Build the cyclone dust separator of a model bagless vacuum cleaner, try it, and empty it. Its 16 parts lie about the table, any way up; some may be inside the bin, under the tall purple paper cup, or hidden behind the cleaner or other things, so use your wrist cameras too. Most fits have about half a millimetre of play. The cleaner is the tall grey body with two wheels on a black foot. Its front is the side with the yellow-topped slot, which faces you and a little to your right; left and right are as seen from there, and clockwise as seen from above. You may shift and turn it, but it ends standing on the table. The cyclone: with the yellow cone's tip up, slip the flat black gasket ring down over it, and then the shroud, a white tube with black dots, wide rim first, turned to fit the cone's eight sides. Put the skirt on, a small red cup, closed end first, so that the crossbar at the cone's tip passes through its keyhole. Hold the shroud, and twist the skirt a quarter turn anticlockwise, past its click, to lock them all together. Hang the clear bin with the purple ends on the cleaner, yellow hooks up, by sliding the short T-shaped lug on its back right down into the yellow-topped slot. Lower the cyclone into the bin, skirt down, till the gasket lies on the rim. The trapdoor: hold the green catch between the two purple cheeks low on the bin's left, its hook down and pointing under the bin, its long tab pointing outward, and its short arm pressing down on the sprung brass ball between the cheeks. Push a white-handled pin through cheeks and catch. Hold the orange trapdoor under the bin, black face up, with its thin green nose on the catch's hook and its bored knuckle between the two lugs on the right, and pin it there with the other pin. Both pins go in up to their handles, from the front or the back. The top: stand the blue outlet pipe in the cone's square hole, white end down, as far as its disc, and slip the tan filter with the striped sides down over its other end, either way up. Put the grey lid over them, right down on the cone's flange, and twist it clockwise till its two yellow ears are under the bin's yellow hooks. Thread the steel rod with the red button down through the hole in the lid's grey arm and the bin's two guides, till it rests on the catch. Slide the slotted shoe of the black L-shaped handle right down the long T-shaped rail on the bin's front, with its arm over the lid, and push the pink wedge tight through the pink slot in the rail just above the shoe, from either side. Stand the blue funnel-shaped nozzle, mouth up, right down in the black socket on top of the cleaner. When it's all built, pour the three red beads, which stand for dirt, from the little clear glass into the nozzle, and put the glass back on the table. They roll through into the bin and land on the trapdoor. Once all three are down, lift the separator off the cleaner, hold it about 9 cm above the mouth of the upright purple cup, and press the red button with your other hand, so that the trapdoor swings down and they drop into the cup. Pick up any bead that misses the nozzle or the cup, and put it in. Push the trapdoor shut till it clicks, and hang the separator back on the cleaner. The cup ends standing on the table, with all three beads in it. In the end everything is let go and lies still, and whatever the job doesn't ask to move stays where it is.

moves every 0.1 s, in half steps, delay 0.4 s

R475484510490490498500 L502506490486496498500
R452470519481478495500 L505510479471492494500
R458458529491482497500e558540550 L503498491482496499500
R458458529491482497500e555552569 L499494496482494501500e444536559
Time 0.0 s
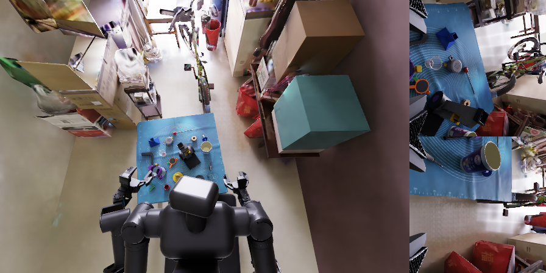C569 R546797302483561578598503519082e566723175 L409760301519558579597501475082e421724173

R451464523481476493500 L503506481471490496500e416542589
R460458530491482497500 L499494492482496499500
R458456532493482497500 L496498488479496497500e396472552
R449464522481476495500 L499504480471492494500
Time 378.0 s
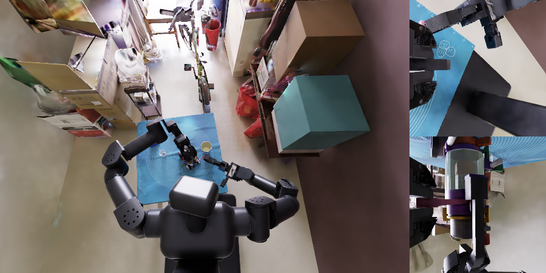C569 R497788323409499542500400498014e604731256 L480765315541572444418502442016e395704292

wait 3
R498500498
R495500497
R493500495
R493500491
R492500489
R492502489
R493502491
R492502489
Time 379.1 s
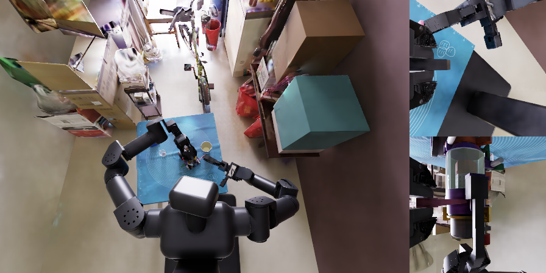C569 R496788324410499543500400498014e604731256 L480766315541572444418502442016e395704292

R490502489
R490504489
R495502491
R497502492
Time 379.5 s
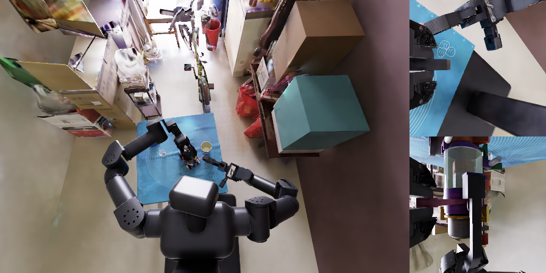C569 R495787323410499543500400498014e604731256 L480766315541572444418502442016e395704292

R497502494
R499504494
R499502494
R499502494
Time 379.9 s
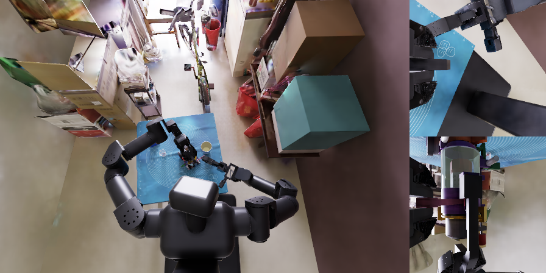C569 R494787322410499543500400498014e603731256 L480766315541572444418502442016e395704292

R499502494
R499504494
R499504494
R499502496
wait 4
R497502496500502500490
R493502495
R489502492
R486502490
R484502488
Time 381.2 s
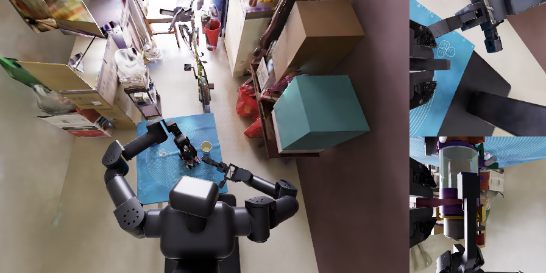C569 R494788322410499543500400498014e603731255 L480766315541572444418502442016e395704292

R482502487
R486502488
R486502490
R488502490
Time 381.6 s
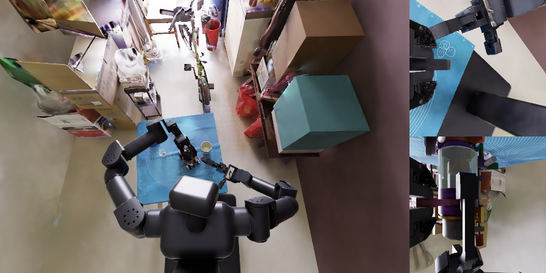C569 R493788321410499544500400497014e603732255 L480766315541572444418502442016e395704292

R491502491
R491502493
R491502491
R491502493
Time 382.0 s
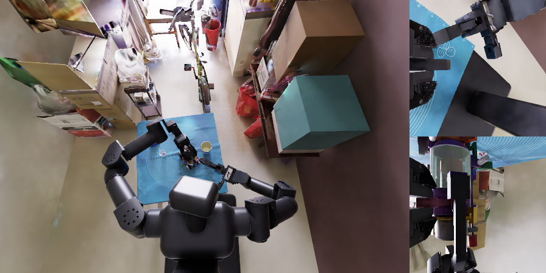C569 R490788319410499544500400498014e602733254 L480766315541572444418502442016e395704292

R491502493
R493502495
R495502495
R495502495
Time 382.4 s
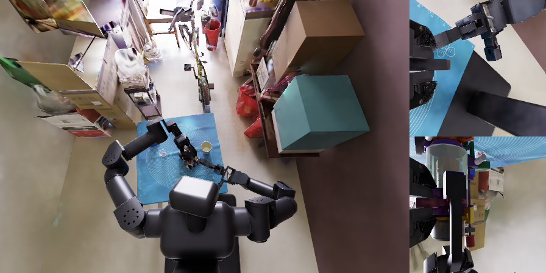C569 R489788318410499544500400498014e602733254 L480766315541572444418502442016e395704292

R495502495
R495502495
R495502495
R495502497
R497500496
R497500496
R497502496
R497502496
R497502496
R497502496
R497500496500500502514 L500500500500500500516
R497500496500500502514 L500500500500500500516
R497502496500500500512 L500498500500500500514
R505500503500500500506 L500496502500500500507
R505498505 L500496502
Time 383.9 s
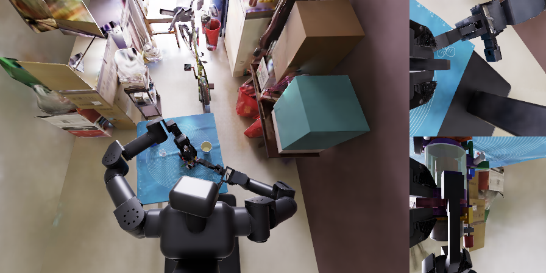C569 R488788318410498544500400497014e602734254 L480766315541572444418502442016e395704292

R505498505 L500496502
R505498507 L500496500
R505498507 L498496500
R505498505
